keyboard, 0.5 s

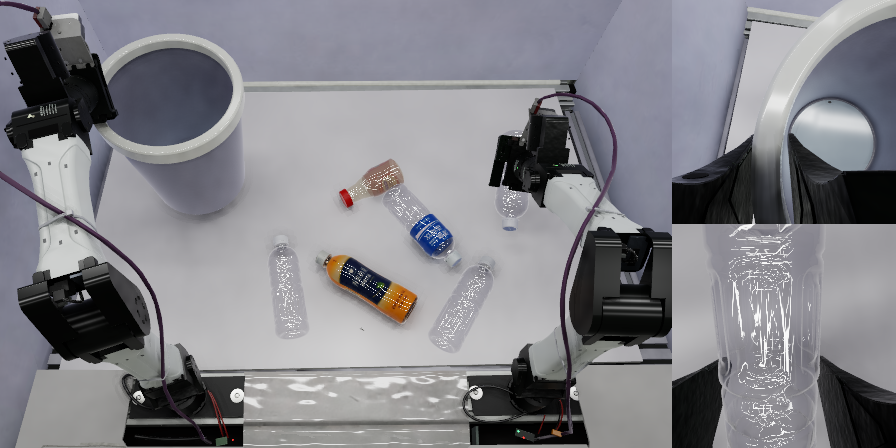R 366 843 589, 10 70 71, 99 2 -15, 65. L -402 630 597, -17 49 85, 98 1 19, 22. Camera 945, 0 87 49, 100 0 0

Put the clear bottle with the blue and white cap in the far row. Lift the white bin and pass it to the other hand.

R> a1 x41 L> d2 r11 w1 i2 x22
